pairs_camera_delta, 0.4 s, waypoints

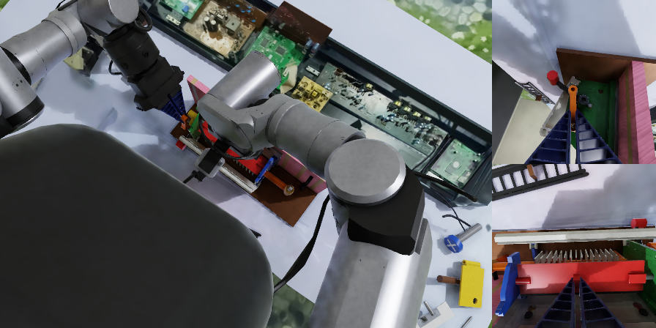R -25 -39 890, -8 29 96, -79 -60 12, 8. L -145 -103 940, 39 63 67, 61 -72 33, 8. Camera 989, 0 -18 -98

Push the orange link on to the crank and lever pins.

R: rotation rx=+0.0 ry=+0.0 rz=-0.1 grip=-8 | L: position x=+5 y=+2 z=+0 rotation rx=+0.1 ry=+0.1 rz=+0.1 grip=-8
